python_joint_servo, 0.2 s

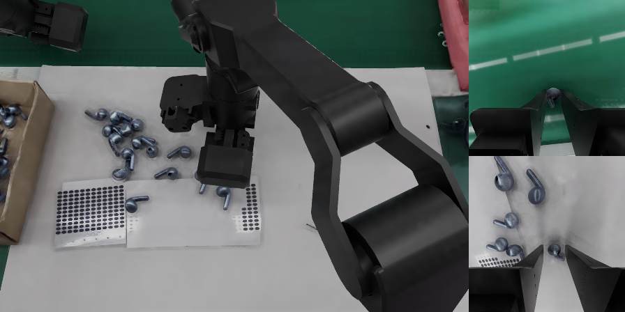R joints 26 127 101 -64 0 -57, 382 -46 40, -1 0 -100, 99 -12 -1, 28. L joints 3 141 116 -37 0 15, 583 262 30, 47 3 -88, -17 -98 -12, 15. Camera 85 -48 630, 42 0 -91, 1 -100 0
right.servo_j([0.453, 2.217, 1.764, -1.122, -0.006, -1.003])
right.gripper.move(0.028)
left.servo_j([0.056, 2.460, 2.030, -0.653, -0.007, 0.259])
left.gripper.move(0.015)

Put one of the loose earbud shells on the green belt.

right.servo_j([0.453, 2.216, 1.754, -1.113, -0.006, -1.002])
right.gripper.move(0.017)
left.servo_j([0.056, 2.459, 2.025, -0.648, -0.007, 0.259])
left.gripper.move(0.030)
